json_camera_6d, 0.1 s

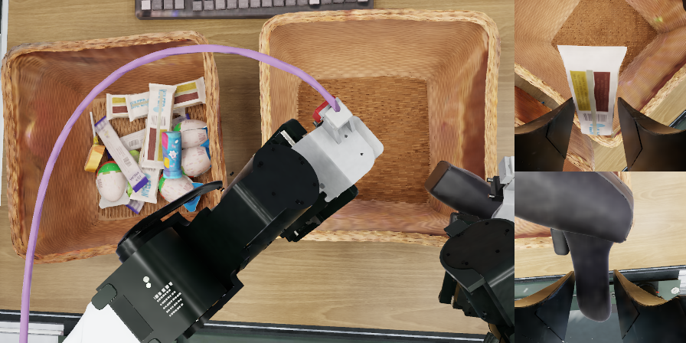R 245 104 592, 13 -37 92, 99 9 -11, 40. L 58 2 594, 58 -42 70, 65 75 -9, 45. Camera 855, -11 -3 -99
{"right": {"position": [0.245, 0.104, 0.592], "rotation": [0.046, -0.926, -0.376, 0.990, 0.092, -0.107], "gripper": 0.040}, "left": {"position": [0.058, 0.002, 0.594], "rotation": [0.489, -0.505, -0.711, 0.652, 0.753, -0.087], "gripper": 0.045}}

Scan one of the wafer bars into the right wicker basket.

{"right": {"position": [0.245, 0.103, 0.593], "rotation": [0.046, -0.926, -0.375, 0.990, 0.092, -0.108], "gripper": 0.000}, "left": {"position": [0.121, -0.016, 0.565], "rotation": [0.262, -0.544, -0.797, 0.826, 0.554, -0.107], "gripper": 0.040}}
